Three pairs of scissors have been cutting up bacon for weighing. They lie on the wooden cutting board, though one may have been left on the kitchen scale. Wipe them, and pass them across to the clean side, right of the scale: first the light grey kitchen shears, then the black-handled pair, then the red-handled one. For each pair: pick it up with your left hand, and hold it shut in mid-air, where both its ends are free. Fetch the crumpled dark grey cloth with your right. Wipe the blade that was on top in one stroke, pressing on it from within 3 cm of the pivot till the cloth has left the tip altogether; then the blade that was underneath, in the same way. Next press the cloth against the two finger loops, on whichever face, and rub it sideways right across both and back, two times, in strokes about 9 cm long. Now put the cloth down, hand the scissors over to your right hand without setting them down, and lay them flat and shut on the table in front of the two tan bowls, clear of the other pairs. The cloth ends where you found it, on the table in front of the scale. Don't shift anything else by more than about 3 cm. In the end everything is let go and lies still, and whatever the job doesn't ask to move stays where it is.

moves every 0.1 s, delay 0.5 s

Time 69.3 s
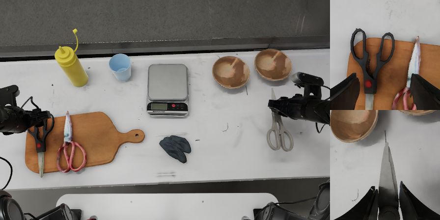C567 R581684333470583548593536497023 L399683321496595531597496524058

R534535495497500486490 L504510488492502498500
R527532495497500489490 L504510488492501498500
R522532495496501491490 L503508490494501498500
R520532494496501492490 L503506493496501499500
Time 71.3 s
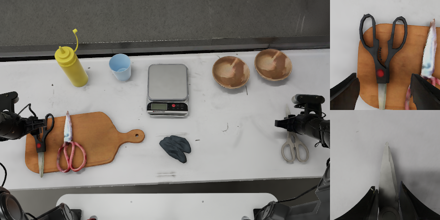C567 R600708330494587549600508498023 L396686315495597522598500520059

hold
hold
hold
hold
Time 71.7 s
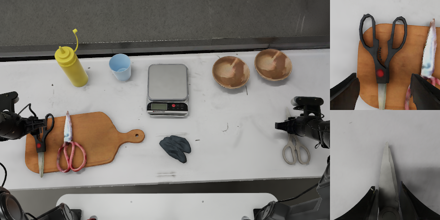C567 R601711329496589546600506498023 L396686315495597522598500520059

R500500500500499500540 L500511498492500497500
R499500500500500500540 L500522496484500495500
R499500500500500500540 L500530494478500494500
R499500500500500500540 L500531493476499495500
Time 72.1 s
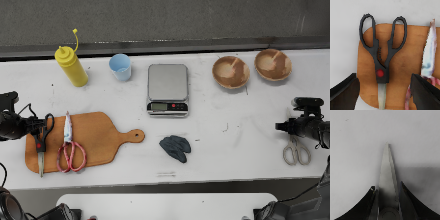C567 R602711328497589545600505498023 L396686315495597522598500520059

R499488500500500500533 L500534491476499496500
R499478500500500500519 L500535489477500497500
R499478500500500500505 L500525490483500498500
R499476499 L500514492489500499500
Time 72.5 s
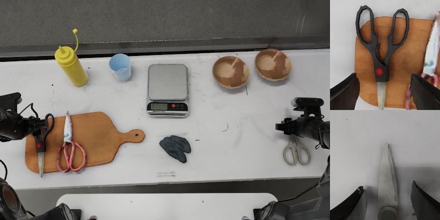C567 R602711328497589545600504499058 L396691314499599512598499520059

R499476498 L500505494493500499500
R501475498 L500502494495500499500
R502478498 L501501494496501499500
R502481499 L501501494496501499500
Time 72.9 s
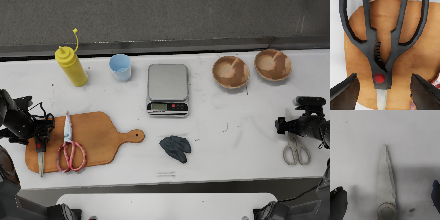C567 R602708328498589545600504498098 L396703313503599488598500520059

R502484500 L501500494496500499500
R502486500 L500500495496500499500
R502487500 L500500495497501500500
R502487501 L500499495497501500500
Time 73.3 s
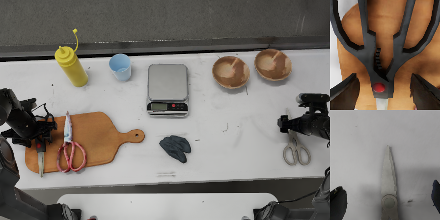C567 R601702327496590544600505499098 L396707313504598483598500521059

R503487501 L500500495497501500500
R503489502 L500500495497500500500
R503492502 L501500495497500500500
R503494502 L501500495497500500500
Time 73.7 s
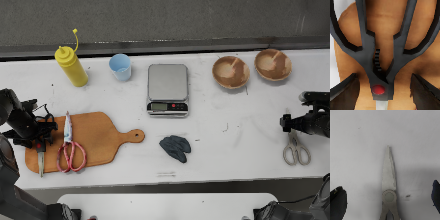C567 R601698326496590544600505499098 L396708312504598481598500521059

R503495503 L500500495497500499500
R503495503 L500500495497500499500
R503495503 L501500495
R503496502 L501500496
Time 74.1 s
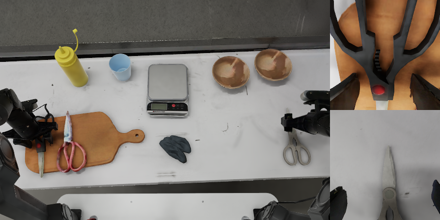C567 R601695325496590544600505499098 L396708312504598481598500521059

R502498501 L501500496
L501500496
L501500496
L501500497
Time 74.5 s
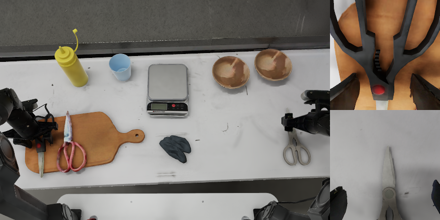C567 R601695325496590544600505499098 L396708312504598480598500521059

hold
hold
hold
L500500499500500500460
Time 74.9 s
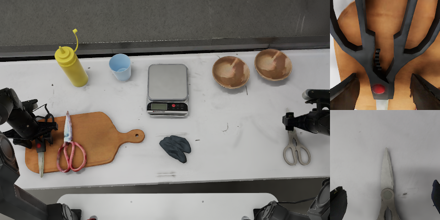C567 R602694326497590544600504499098 L396708312504598480598500520059

L500500499500500500460
L500500500500500500460
L499501501501500500470
L499501501501500500470
L499501501501500500470
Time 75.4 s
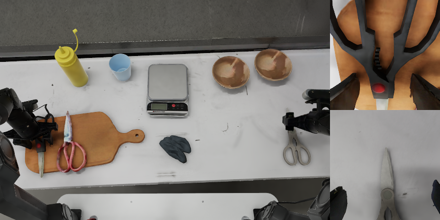C567 R602694326497590544600504499098 L396708312504598479598500520051

L499489504503499502490
L499478506506497503490
L499471512512492504490
L499466518516489505490
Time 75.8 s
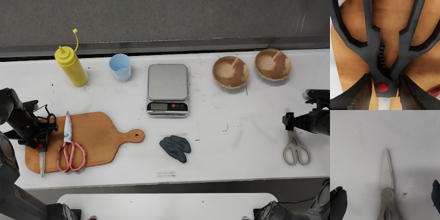C567 R602694326497590544600504499098 L397708311505597478598500520030

L499468522519486505490
L499471524520484504490
L499480520516466504490
L498487516511448504490
L497492512508435503490
L496493512508430502490
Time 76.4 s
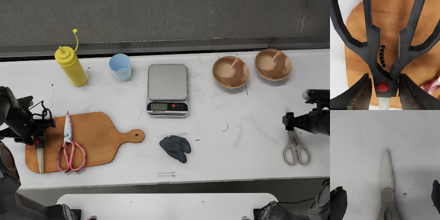C567 R602694326497590544600504499098 L396702313502599484597502525030

L496492512508430503490
L496492512507429503490
L496492512507429502490
L496492512507430502490
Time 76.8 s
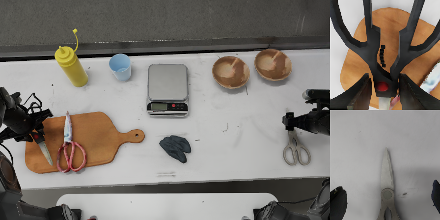C567 R602694326497590544600504499098 L397697315500600495579503561030

L496492512507430503490
L496492511507430503490
L498495515510446499490
L500497519513462496490
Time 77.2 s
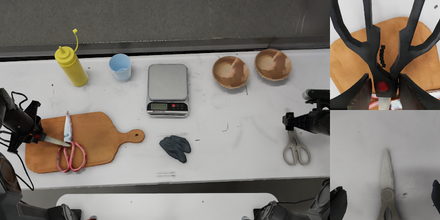C567 R602694326497590544600504499098 L397697315499600495522505597030

L499498522516474495490
L499498523517477494490
L497499524517477494490
L495500525517477495490
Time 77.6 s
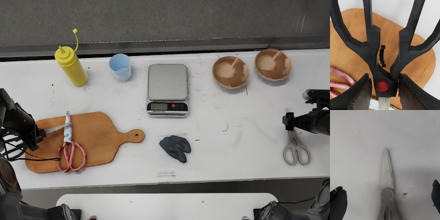C567 R602694326497590544600504499098 L398697315500600495440504580030

L494504523515481497490
L493507520513484498490
L492508518511487499490
L492507517509489500490
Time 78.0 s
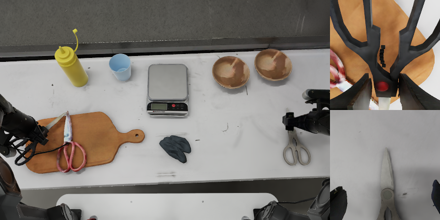C567 R602694326497590544600504499098 L399699318506600503420503560030

L492504516508491501490
L492503515507493501490
L492503514506494501490
L492503513506495501490
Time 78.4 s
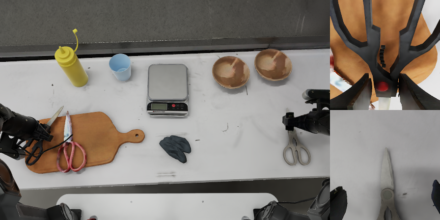C567 R602694326497590544600504499098 L399703321510598515410502543030

L492503512506496502490
L492500512506496502490
L493499511506496502490
L493499510505497502490
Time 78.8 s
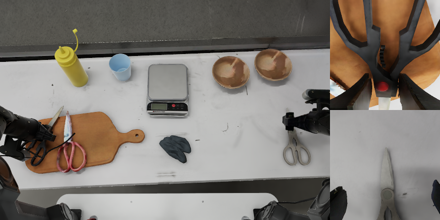C567 R602694326497590544600504499098 L400706322510598517408503538030

L493499510505497502490
L493499510505497502490
L493499510505496502490
L494499508504497501490
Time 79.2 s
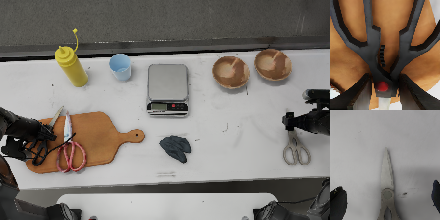C567 R602694326497590544600504499098 L399708322510598518407503537030

L496499505
L498499503
L499499502
L499499502
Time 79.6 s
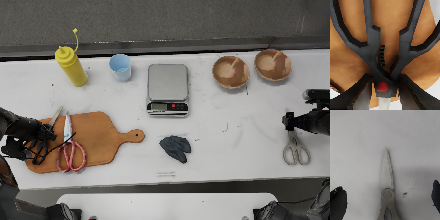C567 R602694326497590544600504499098 L399708323509598520407502537030

L499499502
hold
hold
hold
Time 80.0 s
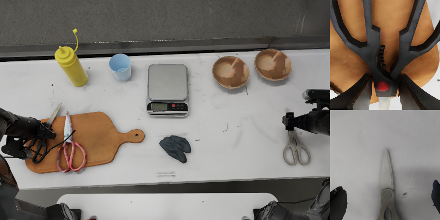C567 R602694326497590544600504499098 L398708324509597523406500535030

hold
L500500501500500500530
L500500500500500500530
L500500500500500500524
L500499499499500500505
L501491499
L501483499
L500467496503504499500
L500454493506507498500
L500454490510512499500
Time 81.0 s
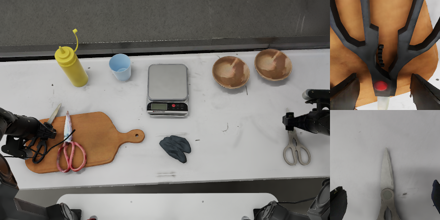C567 R602694326497590544600504499098 L398708325508597523406500534059

L501459488513515499500
L501466489516516500500
L502472489517517501500
L505482492514533510500
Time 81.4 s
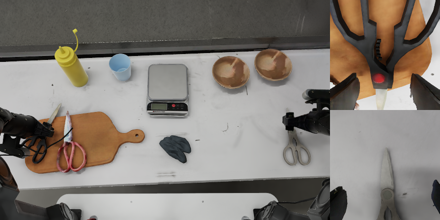C567 R602694326497590544600504499098 L397705325508597523406500534059

L507490496513549520500
L508494498512560527500
L509496498512564529500
L509496498512565530500
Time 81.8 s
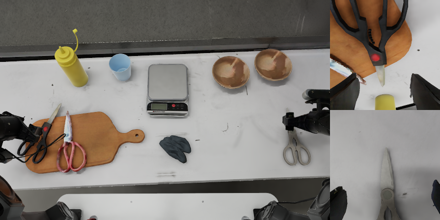C567 R602694326497589544600504499098 L394691322512592537412493547059

L508496498512565530500
L508496499512565530500
L507496499512565531500
L507496500512565531500
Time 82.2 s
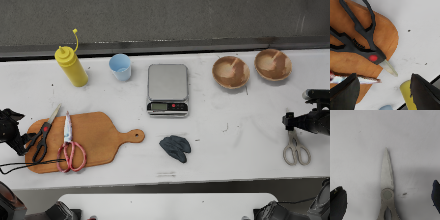C567 R602694326497589544600504499098 L393689321513590542452468582059

L507496500512565531500
L507495500512565531500
L507495500512566531500
L507495501512566531500
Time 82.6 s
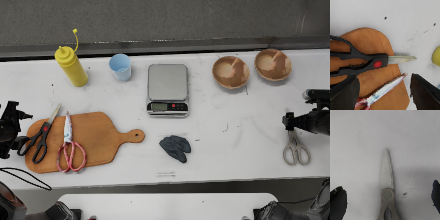C567 R602694326497589544600504499098 L393689320513589544532455583059

L507495501512566531500
L506495501508545521500
L506495501504524510500
L506495501502508502500
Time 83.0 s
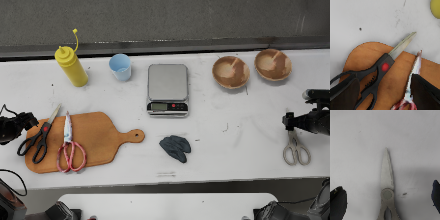C567 R602694326497589544600504499098 L393689321514588545585467540059

L507494502501503499500
L507494502501503499500
L507494502
L505495502
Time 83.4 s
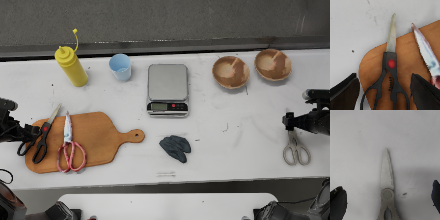C567 R602694326497589544600504499098 L393689320515588544595499469059

L503496502
L502496501
L501497501
hold
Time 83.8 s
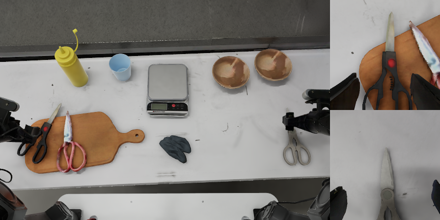C567 R602694326497589544600504499098 L393689320516588544594500465059

hold
hold
hold
L505512509504499498500
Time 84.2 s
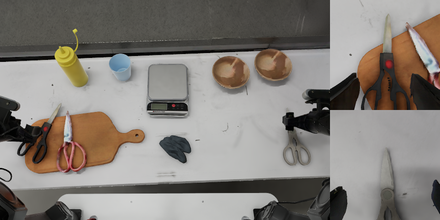C567 R602694326497589544600504499098 L394688321517588544593500464059

L510524517508499496500
L510529518508499496500
L505533512505497497500
L503531507502496498500
L503529503501496499500
L502526501500497499500
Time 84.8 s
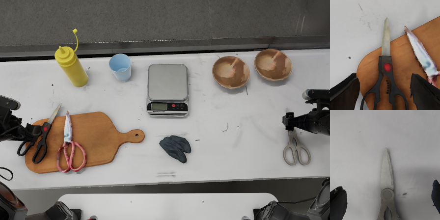C567 R602694326497589544600504499098 L396688322519586547593499463059

L502522500
L502519498
L503517496
L503516495
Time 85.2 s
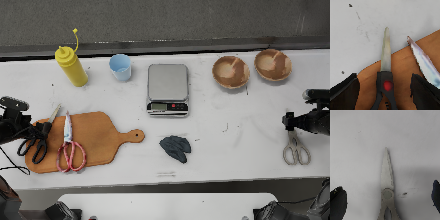C567 R602694326497589544600504499098 L398697327520582554594500465059

L504516494
L504516494498499499500
L504514494
L504511494
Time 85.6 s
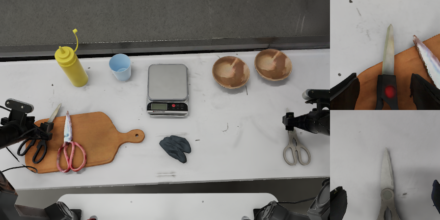C567 R602694326497589544600504499098 L398702329518581555595501467059

L505508495498501498500
L506507494497501498500
L506507494497501498500
L505507494498501498500
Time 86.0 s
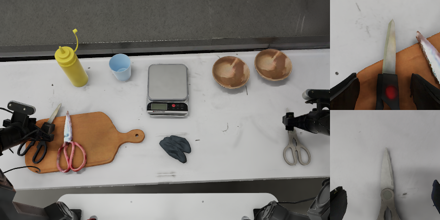C567 R602694326497589544600504499098 L397705329517581556595501468059

L504506495
L503504496
L502501498
hold
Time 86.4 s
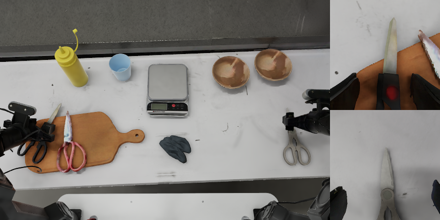C567 R602694326497589544600504499098 L397706329517581556595502469059

hold
hold
hold
hold
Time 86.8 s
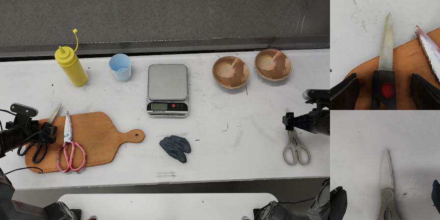C567 R602694326497589544600504499098 L398707328518582554595500468059

hold
L501500500500500499460
L501500500500500499460
R486498505501497499500 L499500500500500500460
R471496509502493498500 L498500501500499501473
R463495511502492498500 L499500501500499500473
R459498508501491498500 L498500501500499500473
R459499506501491498500
R458499505502491498500
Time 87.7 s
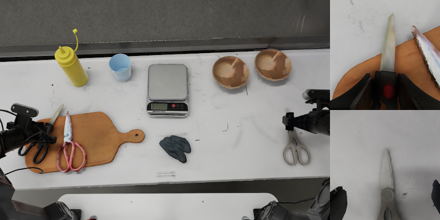C567 R602694326497589545600504499098 L399707327519582554595499468027

R457499504503491498500 L503489503500501500490
R457500503504491498500 L508479505501503500490
R457500502505491499500 L512470508502504500490
R458500500505491499500 L522464511504508500490
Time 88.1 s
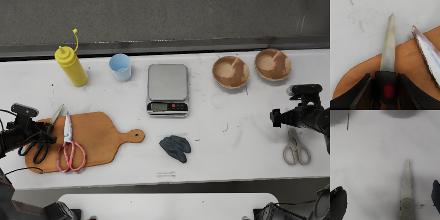C567 R590691330494588547600502509098 L399707327519582554595499468027

R458500499505490500500 L529463511505510499490
R458500498506490500500 L534464510505512499490
R458501496506489500500 L538468508504513500490
R458501495507490501500 L540470506504513500490
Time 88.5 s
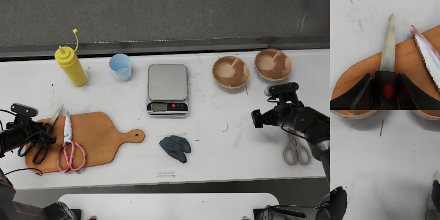C567 R575690331490587549598500521098 L400705327520583553595498468027

R458501494507489501500 L540472505504513500490
R459501492507489502500 L541474503505513499490
R459501490507489502500 L541476502505513499490
R459501488507489503500 L542477500505513499490
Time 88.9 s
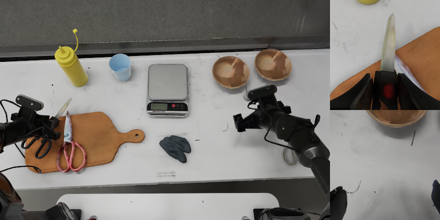C567 R561690330483584552595500532098 L409696329527581552590498457027

R460501486507489504500 L542479497505513499490
R461501484507488504500 L542480495505513499490
R461501483507489505500 L542481494505513498490
R462500480507489506500 L542483490504513498490
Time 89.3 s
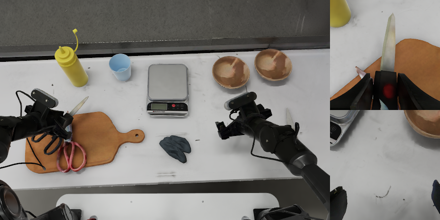C567 R547691326474581553590500544098 L423690329535580549582498443027

R463500478507489507500 L541484487503513497490
R464500477507489507500 L541485486503513497490
R466500475506489507500 L541487483503514497490
R469500474506489508500 L540487481503514496490
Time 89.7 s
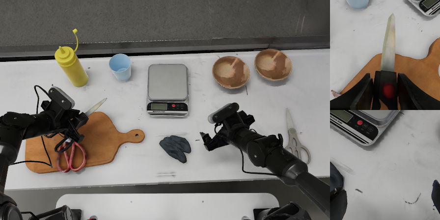C567 R534692319464577553583500556098 L437685327544578545572500431027

R472500475505489507500 L537488482503513496490
R479499483505492506500 L527490488503508497490
R487497493505495504500 L522490490503506496490
R493497499504497503500 L520490491502505496490
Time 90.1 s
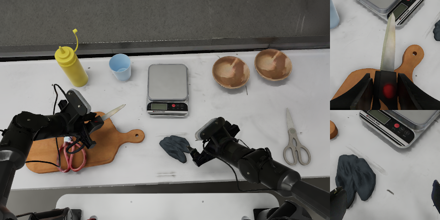C567 R522693310452572550574503567098 L450681322552576539559500419027

R495497502504498502500 L519491492502505496490
R495497502503499502500 L518491493502504496490
R496497503504499501500 L515492495502503496490
R496497503504499501500 L513492496502502496490
